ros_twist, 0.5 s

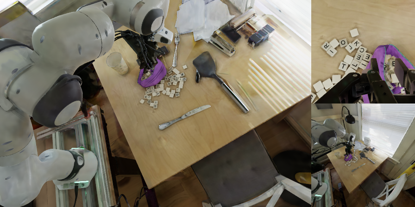R 410 319 132, -54 -22 -81, -34 94 -2, 30. Camera 552 -198 868, -17 41 -90, 92 -27 -29

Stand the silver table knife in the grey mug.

twist: {linear: {x: 0.094, y: -0.240, z: -0.047}, angular: {x: 0.21, y: -0.61, z: -0.31}}
gripper: {position: 0.030}
